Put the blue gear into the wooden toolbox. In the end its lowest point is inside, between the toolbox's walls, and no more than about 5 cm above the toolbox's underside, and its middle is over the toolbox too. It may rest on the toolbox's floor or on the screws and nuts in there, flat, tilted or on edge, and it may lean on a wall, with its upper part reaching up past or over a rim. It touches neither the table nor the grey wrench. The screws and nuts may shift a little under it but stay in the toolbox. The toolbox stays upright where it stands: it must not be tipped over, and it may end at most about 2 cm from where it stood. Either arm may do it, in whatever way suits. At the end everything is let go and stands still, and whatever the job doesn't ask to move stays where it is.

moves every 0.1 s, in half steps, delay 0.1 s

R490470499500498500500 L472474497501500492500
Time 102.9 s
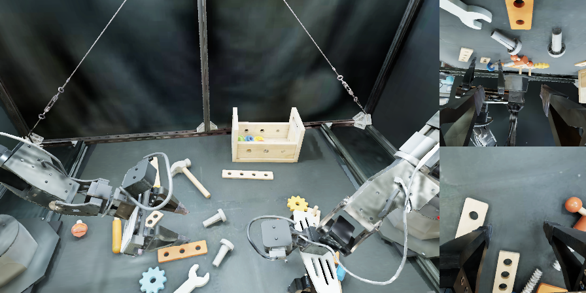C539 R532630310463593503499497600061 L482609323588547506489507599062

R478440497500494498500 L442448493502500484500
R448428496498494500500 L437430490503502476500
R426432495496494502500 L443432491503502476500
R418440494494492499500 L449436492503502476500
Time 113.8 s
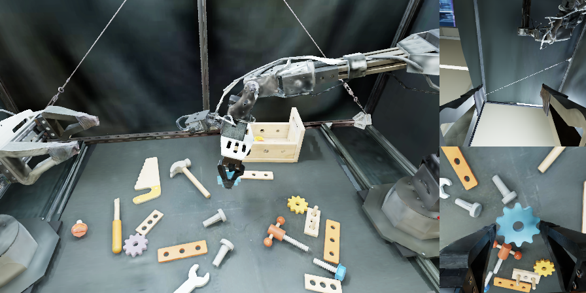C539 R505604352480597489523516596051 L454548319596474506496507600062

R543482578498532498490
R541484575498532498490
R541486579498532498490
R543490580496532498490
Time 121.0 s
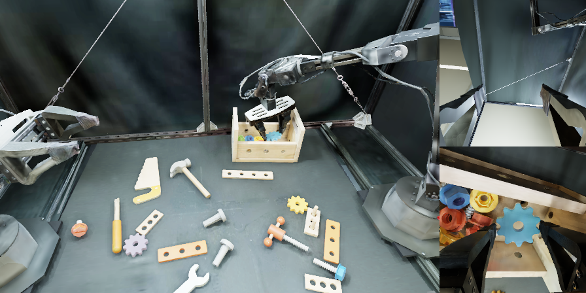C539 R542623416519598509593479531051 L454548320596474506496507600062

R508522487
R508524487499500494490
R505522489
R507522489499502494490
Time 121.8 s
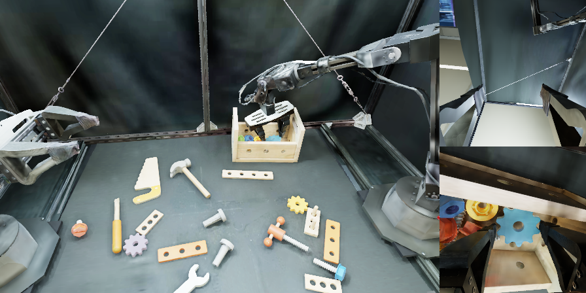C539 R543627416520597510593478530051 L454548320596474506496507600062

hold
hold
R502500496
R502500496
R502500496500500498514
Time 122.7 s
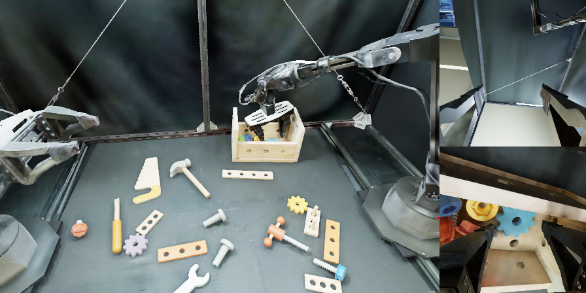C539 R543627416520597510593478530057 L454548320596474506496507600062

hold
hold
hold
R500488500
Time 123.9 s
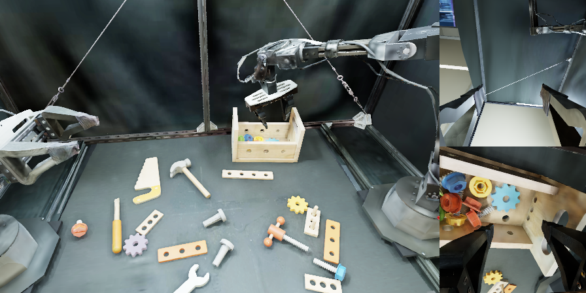C539 R542607415523597508593476529057 L454548320596474506496507600062

R482422496
R486450498
R490468499
R492480501
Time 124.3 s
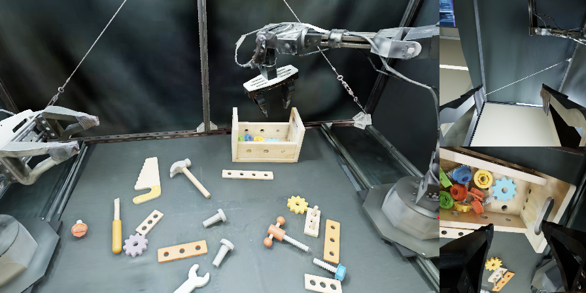C539 R541598415523597508593476529057 L454548320596474506496507600062

R492484499502498504500
R494484501
R492486501502498504500
R494488499
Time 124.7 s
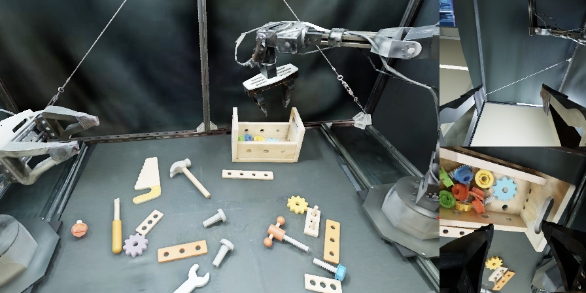C539 R540597415522597508593476529057 L454548319596474506496507600062

R496492500
R498496500
hold
hold
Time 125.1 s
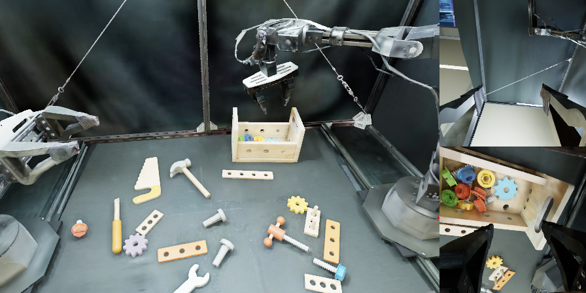C539 R540596415521597509593477530057 L454548319596474506496507600062

hold
hold
hold
hold
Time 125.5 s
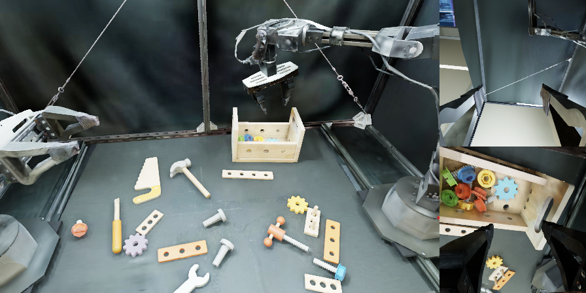C539 R539595415521597509593477530057 L454548319596474506496507600062

hold
hold
hold
hold
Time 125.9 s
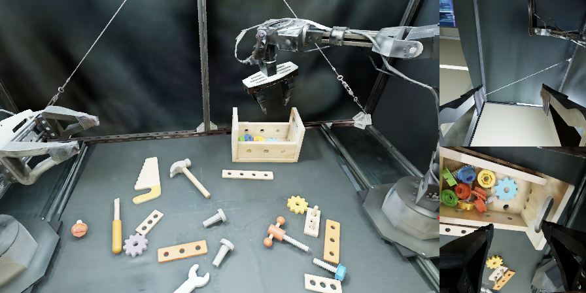C539 R539595415521597509593477530057 L454548319596474506496507600062

hold
hold
hold
hold
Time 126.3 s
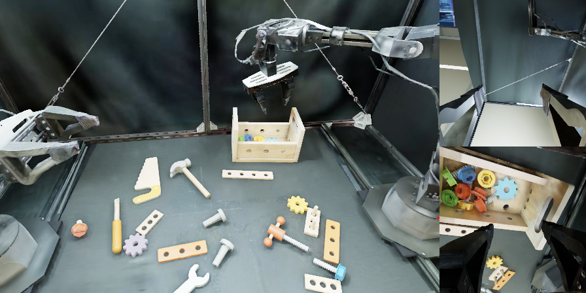C539 R539595415521597509593477530057 L454548319596474506496507600062

done
